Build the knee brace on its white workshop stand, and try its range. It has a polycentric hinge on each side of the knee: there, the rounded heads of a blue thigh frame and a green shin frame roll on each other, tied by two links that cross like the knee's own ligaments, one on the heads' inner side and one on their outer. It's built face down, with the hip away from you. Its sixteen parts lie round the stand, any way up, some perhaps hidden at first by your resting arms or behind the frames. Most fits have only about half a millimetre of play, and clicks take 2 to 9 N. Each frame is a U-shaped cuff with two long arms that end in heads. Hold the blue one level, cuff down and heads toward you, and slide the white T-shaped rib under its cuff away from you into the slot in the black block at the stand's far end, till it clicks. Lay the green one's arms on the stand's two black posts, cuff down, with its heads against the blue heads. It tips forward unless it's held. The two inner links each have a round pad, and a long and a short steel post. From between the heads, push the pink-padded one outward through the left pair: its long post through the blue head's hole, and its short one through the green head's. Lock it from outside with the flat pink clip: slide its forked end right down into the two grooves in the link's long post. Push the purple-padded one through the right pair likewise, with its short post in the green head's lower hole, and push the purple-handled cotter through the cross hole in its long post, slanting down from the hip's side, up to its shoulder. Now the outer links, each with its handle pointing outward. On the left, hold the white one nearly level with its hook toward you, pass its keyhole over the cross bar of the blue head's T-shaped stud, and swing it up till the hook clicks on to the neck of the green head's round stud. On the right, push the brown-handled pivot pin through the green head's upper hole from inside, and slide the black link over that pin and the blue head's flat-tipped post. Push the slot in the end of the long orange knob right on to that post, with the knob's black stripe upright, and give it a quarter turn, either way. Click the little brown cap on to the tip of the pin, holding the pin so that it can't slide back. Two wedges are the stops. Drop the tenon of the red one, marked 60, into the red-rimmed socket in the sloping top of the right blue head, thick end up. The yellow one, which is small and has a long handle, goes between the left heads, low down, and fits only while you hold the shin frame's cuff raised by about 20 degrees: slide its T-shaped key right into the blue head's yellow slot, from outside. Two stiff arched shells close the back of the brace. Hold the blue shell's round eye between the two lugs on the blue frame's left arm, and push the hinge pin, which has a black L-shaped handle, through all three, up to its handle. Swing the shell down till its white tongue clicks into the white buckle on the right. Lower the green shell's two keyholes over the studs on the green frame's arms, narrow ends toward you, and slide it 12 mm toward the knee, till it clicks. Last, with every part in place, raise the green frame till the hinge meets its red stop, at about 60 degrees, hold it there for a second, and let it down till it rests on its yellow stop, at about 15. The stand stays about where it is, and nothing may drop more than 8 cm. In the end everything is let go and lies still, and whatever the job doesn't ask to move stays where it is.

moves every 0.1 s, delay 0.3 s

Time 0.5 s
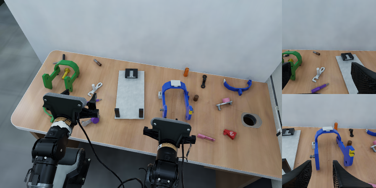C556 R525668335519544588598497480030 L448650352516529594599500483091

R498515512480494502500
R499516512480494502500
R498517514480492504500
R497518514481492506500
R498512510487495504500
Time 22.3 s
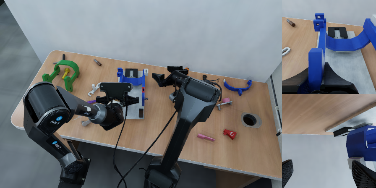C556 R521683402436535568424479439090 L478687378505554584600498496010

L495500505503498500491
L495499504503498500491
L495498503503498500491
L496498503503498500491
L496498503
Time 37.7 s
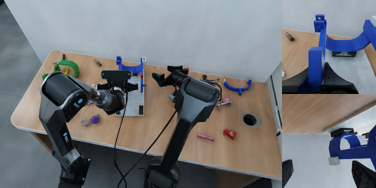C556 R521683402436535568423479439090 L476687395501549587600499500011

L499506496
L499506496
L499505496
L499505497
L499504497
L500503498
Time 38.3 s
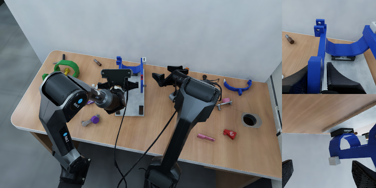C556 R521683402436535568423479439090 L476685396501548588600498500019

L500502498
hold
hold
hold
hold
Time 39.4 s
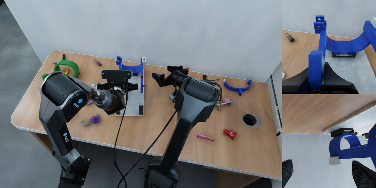C556 R521683402436535568423479439090 L476686395501549587600500499010

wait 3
L501500497
L502500494
L502500494
L501500492
L501500490
L501500488
L502500487
L502500490
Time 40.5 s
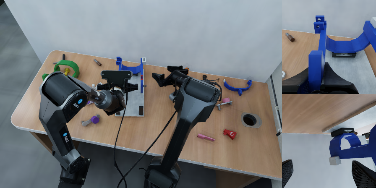C556 R521683402436535568423479439090 L476686395501549587600499500010

L502500493
L502500495
L502500496
L502500496
L502500497
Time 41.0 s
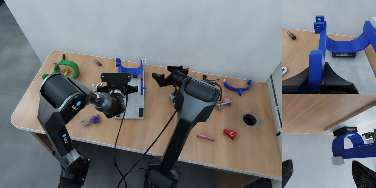C556 R521683402436535568423479439090 L476686392500549587600499500010

L502500498
hold
hold
hold
L501500499500500500514
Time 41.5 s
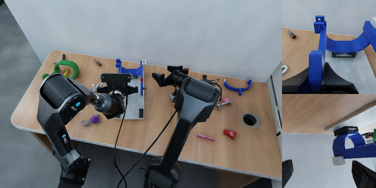C556 R521683402436535568423479439090 L476686391500549587600499500010

L501500500500500500509
L501500500500500500506
L498498503
L498498503
L498498503
L498498503
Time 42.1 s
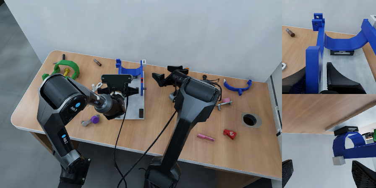C556 R521683402436535568423479439090 L477687390501550587600498500019

L498498503
L499498502
L499498502
L500498502
L500499502
L500499501
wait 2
L500498498501500500508
L500496495501500500508
L500494493501500501505
L500494491
L500495490
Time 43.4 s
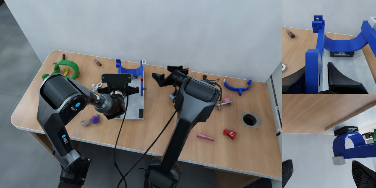C556 R521683402436535568423479439090 L477686391501549587600498500023

L500495490
L501495490
L501495490
L500496490
L500496489
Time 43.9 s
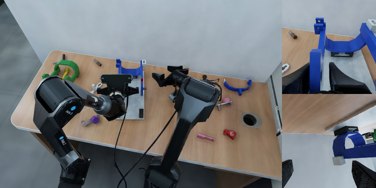C556 R521683402436535568423479439090 L477684388500548588600499501025

L500496489
L500496489
L500497490
L500497490
L500497490
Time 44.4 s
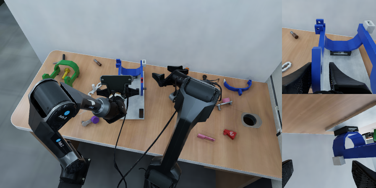C556 R521683402436535568423479439090 L477682385500548588600499501025

L499497489
L499497489
L499497489
L499497488
L499497488499501500500
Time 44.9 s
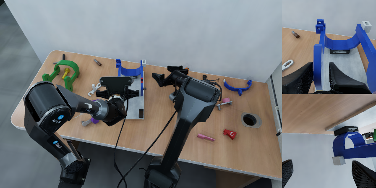C556 R521683402436535568423479439090 L477680383500548588600498501025

L498497486
L498497485498501500500
L498493488
L498488492
L499483495
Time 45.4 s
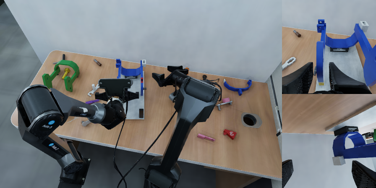C556 R521683402436535568423479439090 L477679379501549587600498500025

L502480497
L502479498500501500500
L500479500
L491478509505498501500
L483478519509496502500
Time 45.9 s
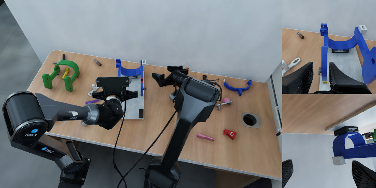C556 R521683402436535568423479439090 L475673377500549587600498501025

L475477526513495502500
L474474528515495502500
L473474528516496502500
L482484518511498502500
L481485516510498503500
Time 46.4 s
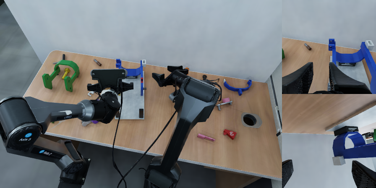C556 R521683402436535568423479439090 L470665383495541591600501505025

L478485517511498504500
L472482521513497505500
L481488515509499504500
L480489513509500505500
L476488514510501506500
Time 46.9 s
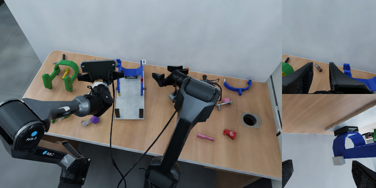C556 R521683402436535568423479439090 L459655391488524596599502512025

L470485517512500507500
L481489512508501505500
L479492509507503505500
L473494508507505506500
L465494509508506508500
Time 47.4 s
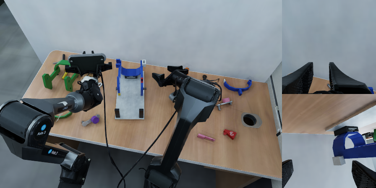C556 R521683402436535568423479439090 L446648399484506598598508516025

L467505503503510507500
L469515497499512505500
L471524493495514504500
L478531487491513500500
L484535481488513497500
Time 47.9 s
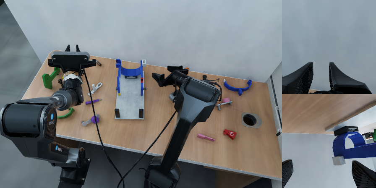C556 R521683402436535568423479439090 L433645401488497599598515512025

L488538478487512495500
L491540475485510493500
L494540473485509491500
L496537473485508491500
L499537472485507490500
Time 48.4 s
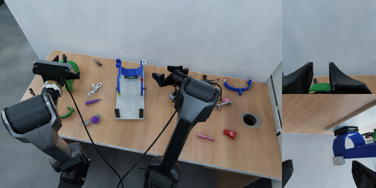C556 R521683402436535568423479439090 L421656395503508600598517496025

L501536473486506490500
L503533475487505490500
L504525482491503492500
L506519494495502494500
L506517504498501496500
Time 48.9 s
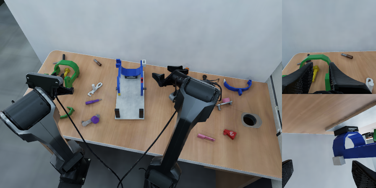C556 R521683402436535568423479439090 L418669385512526596599506486025

L505515509499501497500
L505513509
L505510508
L504508508
L504507508
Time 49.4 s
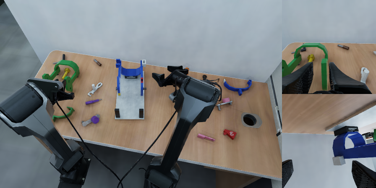C556 R521683402436535568423479439090 L418676383515531594599500484025

L503507508
L503507508
L503505505
L503503503
L502502501
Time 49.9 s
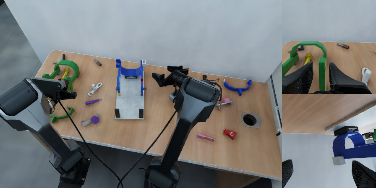C556 R521683402436535568423479439090 L419678386516531594599499484025

L503502501
L502502501
L502502501
L502501501
hold
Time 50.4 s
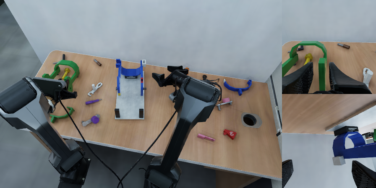C556 R521683402436535568423479439090 L419679387516531594599500484025

hold
hold
hold
L500502506
L500504513
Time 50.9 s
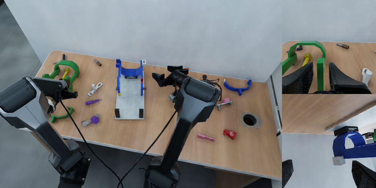C556 R521683402436535568423479439090 L420679387516531594599499483025

L500505516
L500505515
L500505513
L500504508
L499505506
L499505506
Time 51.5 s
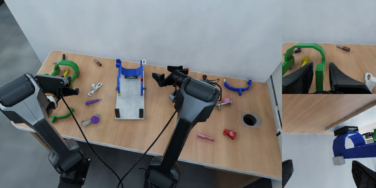C556 R521683402436535568423479439090 L420680392517530594599498483025

L500506507
L500506508
L499506506
L499505503
L499504501
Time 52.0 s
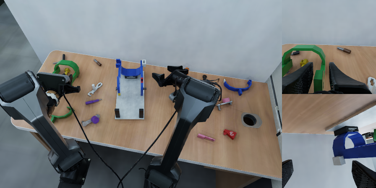C556 R521683402436535568423479439090 L421681396517529594598498483025

L498504500
L498504499
L498504499
L499504499
L499504499
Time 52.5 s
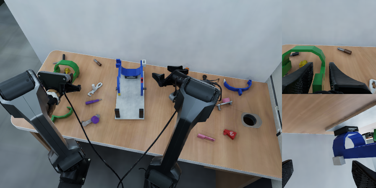C556 R521683402436535568423479439090 L421681397517529594599498483025

L499502499
hold
hold
hold
hold
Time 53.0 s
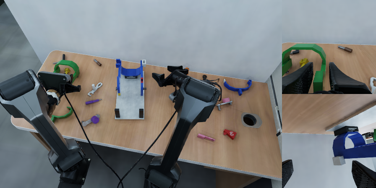C556 R521683402436535568423479439090 L421683397516531594599499483025

L500500500500499501474
L500500500500499501474
L500500500500500501488
L501500499500500500491
L501500499500500500491
L501500499500500500491
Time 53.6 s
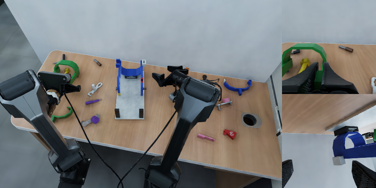C556 R521683402436535568423479439090 L421683397516531594599499484010

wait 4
R496499498502498492460 L501496500
R492498495504497485460 L500492500
R491497493506496478460 L500486500
R490498491507495475469 L500480501
R492499491506495475482 L498476505501500501491
R494499490506495475494 L496474510502499502491
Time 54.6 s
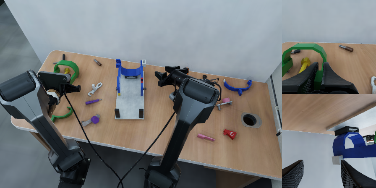C556 R521682402438538569422486438051 L420682397515532594599499485010

R495499490506494474500 L493473515502497503491
R496499489506494474500 L491473518502496503491
R497498489506494474500 L490472518502495503491
R499498488507495474500 L489470518502494502491
R500497488507494474500 L490468517503493502491
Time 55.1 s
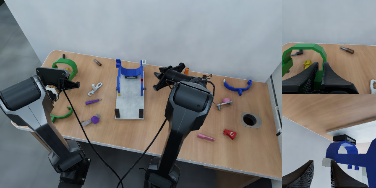C556 R517679398448550569427517433027 L420678398512536592599500487010

R501496488507494474500 L491467516503493501491
R502496488506494474500 L492467515504493501491
R502496488506494474500 L492466514504494500491
R503497488506494474500 L493465514505494500491
R504496488506493474500 L494464513505494499491
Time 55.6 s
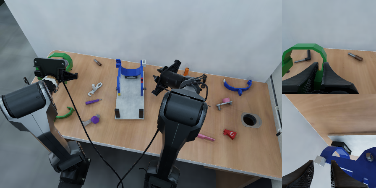C556 R516677393461558571443545432027 L417671402504539592600504495010

R504496489506493474500 L494463514505493499491
R504496489506492473500 L493461516506492499491
R505496489506492473500 L494460517506490498491
R506496490506492473500 L495458518506490497491
R505496491505491473500 L499456518505490495491
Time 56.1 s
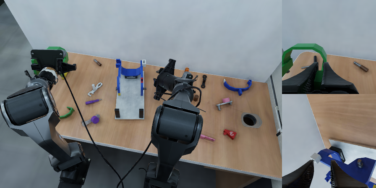C556 R516674388474562574466566433027 L415664406495539592600503503010

R505496491505491474500 L502454518505490494491
R505495491505491474500 L509453516504490491491
R506495492505491473500 L515453514503491488491
R505495493505492475500 L525455510502494486491
R506495495504492476500 L532456507501496484491
